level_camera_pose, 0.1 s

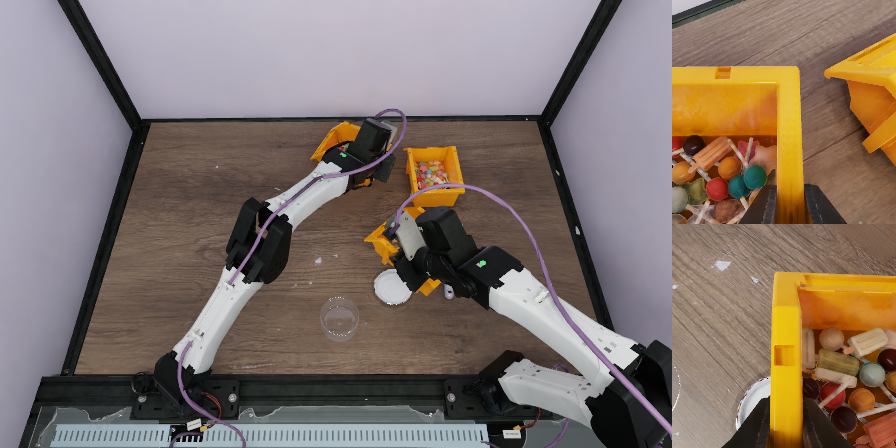R 116 800 409, -45 76 47, 71 -2 71, 9. L 106 869 721, 36 66 66, 88 0 -48, 10. Camera 945, -1 85 52, 100 1 0
R529700352455576547571498571009 L526717430536566566588500452010

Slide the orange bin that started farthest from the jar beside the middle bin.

R529700352455576547571498571000 L524717429540564565586500448000
